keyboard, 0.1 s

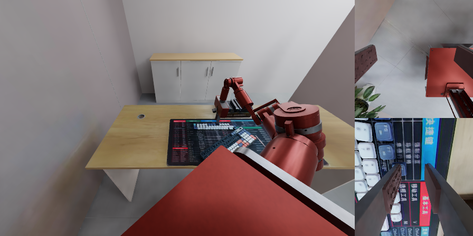R 299 606 691, 0 100 1, 0 -1 100, 27. L -570 554 -21, 1 100 -1, 76 0 65, 94. Base. Head -40 40. Camera 631, 0 64 77, 100 0 0

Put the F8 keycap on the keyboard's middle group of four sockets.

R> s6 x1
